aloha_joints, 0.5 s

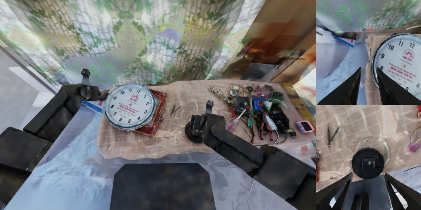R joints -10 26 52 -99 -32 -66 66, 431 -189 95, 24 -9 -97, -27 -96 2, 77. L joints 17 -35 -26 80 41 15 -52, 595 339 147, 52 -1 -85, -1 -100 0, 37. Torso joints 122. Base. Camera 216 26 686, 50 -1 -87, -1 -100 0
[0.302, -0.616, -0.462, 1.405, 0.713, 0.256, -0.911, 0.37, -0.180, 0.456, 0.906, -1.735, -0.564, -1.148, 1.145, 0.77, 0.122, 0.000, 0.000, 0.000]

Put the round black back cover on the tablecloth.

[0.299, -0.616, -0.461, 1.405, 0.713, 0.258, -0.911, 0.38, -0.140, 0.458, 0.859, -1.703, -0.615, -1.084, 1.063, 0.78, 0.122, 0.000, 0.000, 0.000]
